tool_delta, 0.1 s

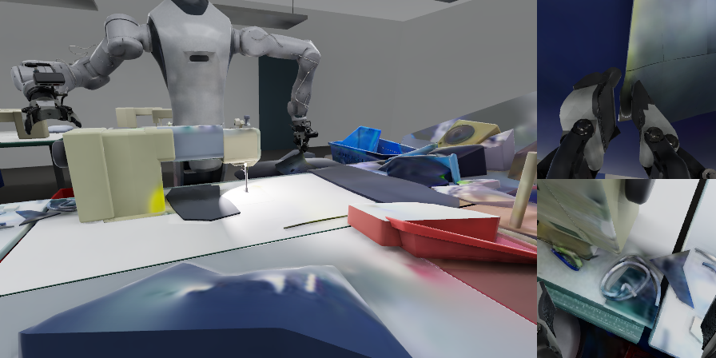R -615 78 819, 57 59 -57, -71 2 -70, 121. L 195 283 1604, 13 99 -10, -92 9 -38, 8. Camera 308, 0 27 96, 100 0 0

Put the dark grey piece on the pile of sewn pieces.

L474483510502497500492
